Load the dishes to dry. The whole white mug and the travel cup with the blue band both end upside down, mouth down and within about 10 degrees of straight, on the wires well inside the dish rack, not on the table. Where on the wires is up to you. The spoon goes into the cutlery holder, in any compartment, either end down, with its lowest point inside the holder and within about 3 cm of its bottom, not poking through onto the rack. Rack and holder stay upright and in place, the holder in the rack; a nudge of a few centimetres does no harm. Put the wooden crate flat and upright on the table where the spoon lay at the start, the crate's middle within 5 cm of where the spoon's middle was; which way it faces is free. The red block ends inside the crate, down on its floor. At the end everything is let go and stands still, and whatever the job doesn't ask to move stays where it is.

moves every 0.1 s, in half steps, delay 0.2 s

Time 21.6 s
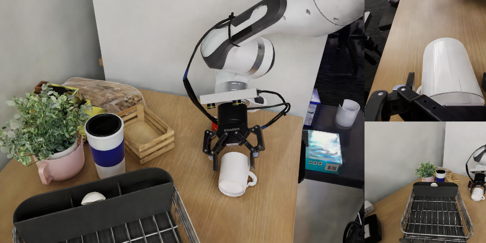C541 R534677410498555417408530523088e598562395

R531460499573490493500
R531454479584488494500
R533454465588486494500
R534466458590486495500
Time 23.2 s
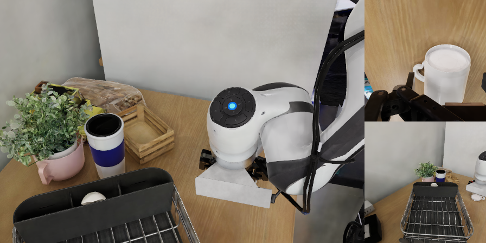C541 R533673400512588545403501525088e600532338

R498500510517492497500
R501496518510494498500
R501492522507496499500
R498492519505496498500
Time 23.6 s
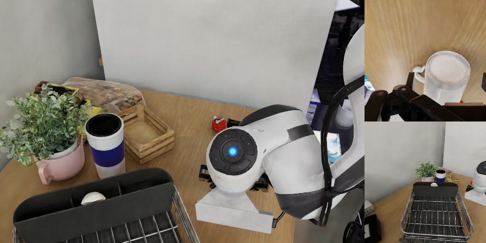C541 R533675398512583554403500523088e597534331

R498494514505496498500
R497496507
R498498505
hold
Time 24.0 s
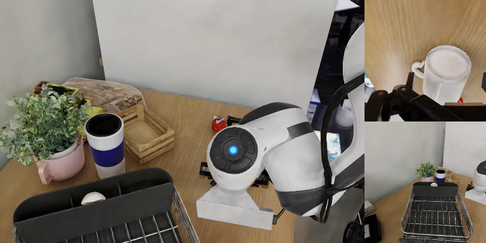C541 R533674400512582556402500521088e597534331

hold
hold
hold
R496518514
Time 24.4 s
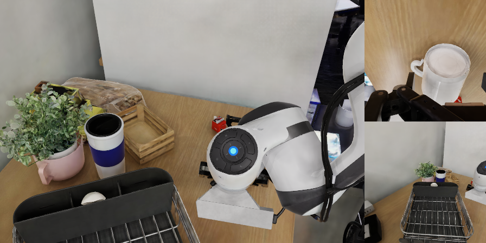C541 R533674400512582556402500521088e597534331

R492532527
R493540534499500502500
R494546537
R497544531
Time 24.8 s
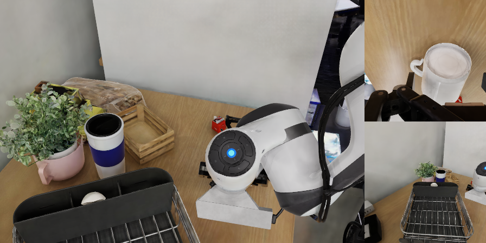C541 R533675402513581558402501521088e595536331

R498540523496500505500
R499532517496500505500
R497528512496500505500
R500514504496502505500
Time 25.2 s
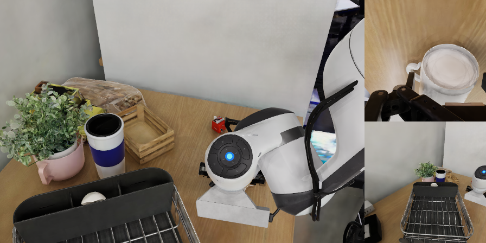C541 R534681407513580558402501521088e591540331

R505504498495502502500
R503500497494502504500
R503500497494502504500
R504500495494502504460
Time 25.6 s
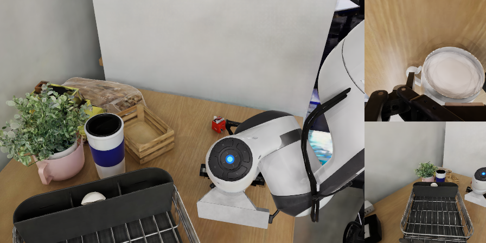C541 R534682407513580558402500521088e590542331

R502498495494500504460
R502500495494500504460
R502500495495500502460
R510476492493500501460
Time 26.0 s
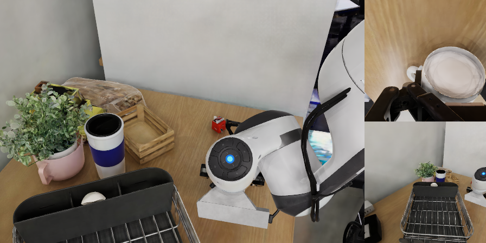C541 R534682407513580558402500521068e590541331

R518454490494498499460
R513434486494492493460
R508420482495484487490
R500410471495468472490
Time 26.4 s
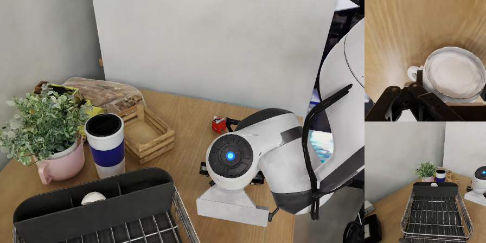C541 R534678408512581558402500520068e593538332

R492408464497456459490
R488410457495446447490
R482414452496440441490
R478418451495438438490
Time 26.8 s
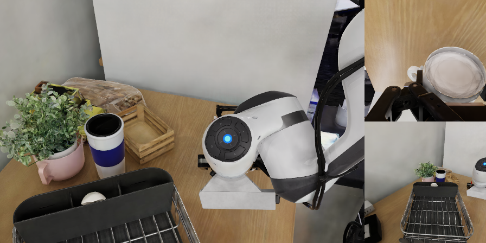C541 R532668405515580559401516503068e598533333

R478422451494438436490
R479428449495438434490
R477432448493438433490
R476436445491438432490
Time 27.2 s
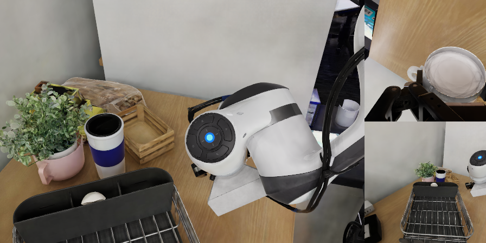C541 R529656398521575562417548470068e602530333

R476438445491438432490
R475440445489440432490
R473444444489440432490
R471446443489442432490
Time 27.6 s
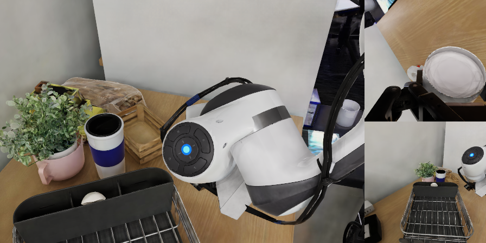C541 R525648391525571566450568446068e603529332

R469448442489442432490
R465452441487442431490
R461456441488440429490
R456462441490440430490
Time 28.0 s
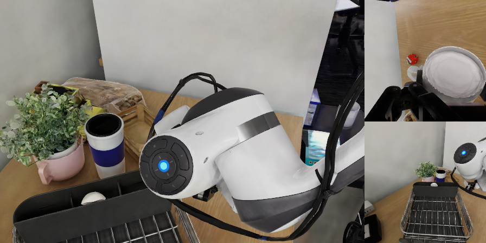C541 R521640383528567569492573432068e603530330

R452468441490440430490
R446476440492440431490
R441480441493440429490
R435486440493440429490
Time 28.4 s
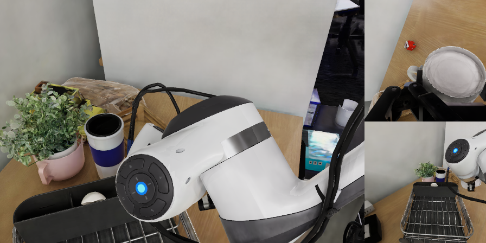C541 R516635376527563572531566431068e601532328

R431492438492440431490
R424502439492440431490
R419508441492440431490
R413518445494440431490
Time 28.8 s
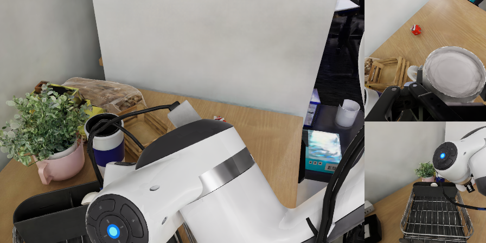C541 R507633367524559577569545444068e597536325

R407528447495440432490
R409538454497444439490
R412546461497450444490
R432550476499462458490
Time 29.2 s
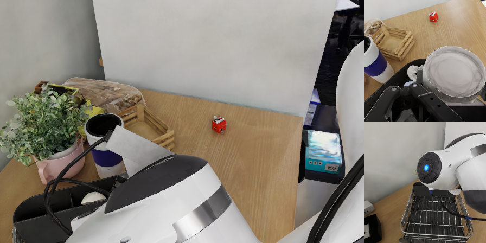C541 R494636359515555582595515472068e590544321

R447552485498474471490
R467570496498486484490
R477588503499494493490
R481590507
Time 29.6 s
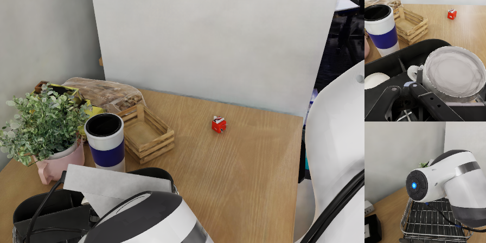C541 R488643358512554583599503483068e585552320

R485588509
R485576504
R487564501
R493548497499498497490
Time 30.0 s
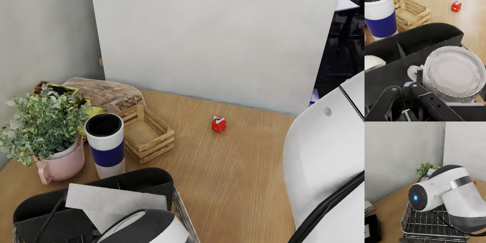C541 R487653360513554583599502484068e582557320

R501538494498498495490
R501526494
R500518491
R498514490
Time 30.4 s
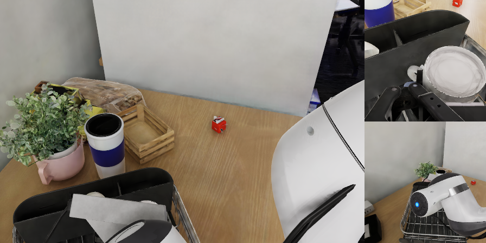C541 R488658361513553584599501484068e580560320

R498514490
R498514490
R498514490
R497512492
R495508496
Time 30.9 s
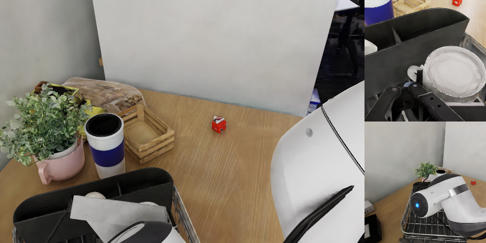C541 R488659360513554583599500484068e580560320

R494504499
R496502500
hold
hold
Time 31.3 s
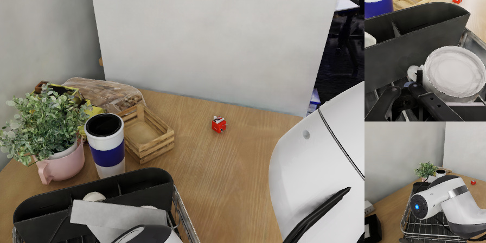C541 R487660360513554583599500484068e579561320

hold
hold
hold
hold
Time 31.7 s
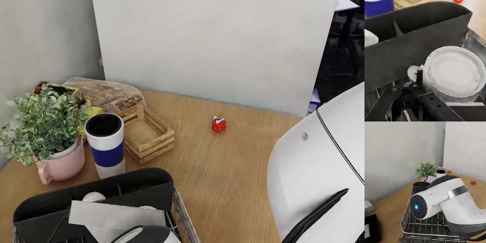C541 R487660360513554583599500485068e579561320

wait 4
R497506501
R494516499501500503490
R494518499
R496520500
R497514501
R500506500499500502490
R501504498499500502520
